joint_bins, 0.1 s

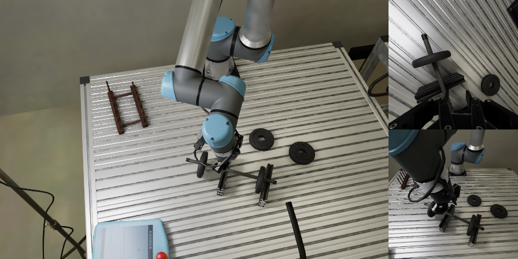R joints 60 -75 105 -103 -82 -72, 490 -82 107, -18 25 -95, -63 72 31, 40. Camera 997 -316 1126, -53 12 -84, 22 98 0

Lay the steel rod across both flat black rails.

131 126 131 119 124 122 118
